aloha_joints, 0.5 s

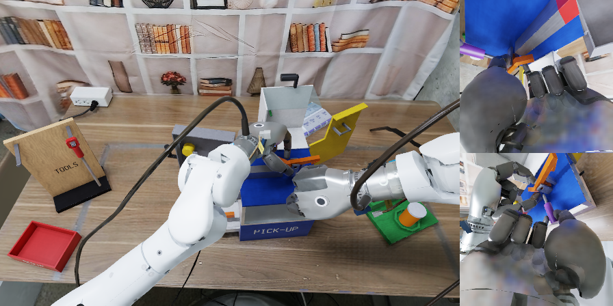R joints -14 -72 -35 -133 -74 58 0, 433 -91 242, 70 7 -71, 10 -100 -1, 13, tips -50 -146 234, -49 -167 234, -21 -135 138, -1 -137 134, 13 -143 127. L joints 32 26 43 -127 55 37 -48, 517 -66 241, 2 -39 -92, 100 3 0, 29, tips -64 146 218, -64 185 218, -33 154 123, -15 157 118, 1 164 112. Camera 107 65 789, 63 0 -78, 0 -100 0
[0.555, 0.462, 0.758, -2.220, 0.958, 0.650, -0.837, 0.31, -0.064, 0.146, 0.218, -0.064, 0.185, 0.218, -0.033, 0.154, 0.123, -0.015, 0.157, 0.118, 0.001, 0.164, 0.112, -0.246, -1.262, -0.607, -2.328, -1.286, 1.010, 0.004, 0.13, -0.050, -0.146, 0.234, -0.049, -0.167, 0.234, -0.021, -0.135, 0.138, -0.001, -0.137, 0.134, 0.013, -0.143, 0.127]

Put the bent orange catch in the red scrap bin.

[0.558, 0.460, 0.760, -2.212, 0.958, 0.646, -0.829, 0.30, -0.064, 0.147, 0.218, -0.064, 0.185, 0.218, -0.033, 0.154, 0.123, -0.015, 0.157, 0.118, 0.001, 0.164, 0.112, -0.246, -1.262, -0.607, -2.328, -1.286, 1.010, 0.004, 0.00, -0.050, -0.145, 0.234, -0.049, -0.167, 0.234, -0.021, -0.135, 0.138, -0.001, -0.137, 0.134, 0.013, -0.143, 0.127]
